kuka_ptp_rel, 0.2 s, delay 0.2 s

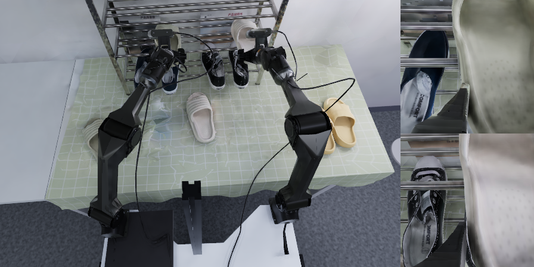R joints 6 110 -99 -4 34 8, 551 -244 234, 74 2 -67, 3 -100 0, 88. L joints -27 123 -125 25 51 -37, 560 86 245, 76 -2 -66, -2 -100 0, 80. Camera -148 11 907, 47 -3 -88, -7 -100 0

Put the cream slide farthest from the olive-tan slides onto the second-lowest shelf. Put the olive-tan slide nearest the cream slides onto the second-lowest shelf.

R: PTP_REL {A1 0.00, A2 0.00, A3 -0.02, A4 0.00, A5 -0.11, A6 0.03}
R: GRIP(100.8)
L: PTP_REL {A1 0.02, A2 0.16, A3 -0.35, A4 -0.14, A5 0.22, A6 0.16}
L: GRIP(100.5)
